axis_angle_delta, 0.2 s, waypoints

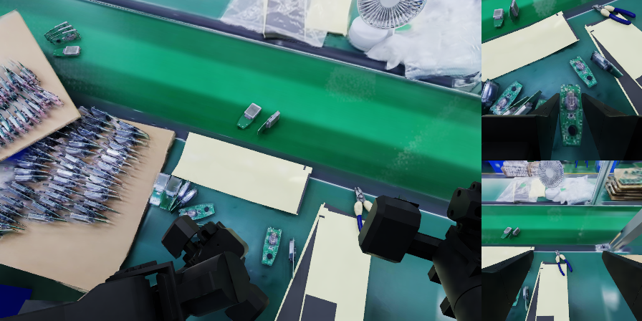R 350 -251 275, 76 -1 -65, 0 -100 1, 86. L 257 -20 69, 56 -26 -79, -44 -90 -1, 25. Camera 181 -60 654, 39 13 -91, 31 -95 0

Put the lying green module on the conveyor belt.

right position: 0.0 0.0 0.0; rotation: -0.24 -0.90 0.37 0.1
left position: 4.8 1.7 0.8; rotation: -0.28 0.50 -0.82 0.4; gripper: 1.8
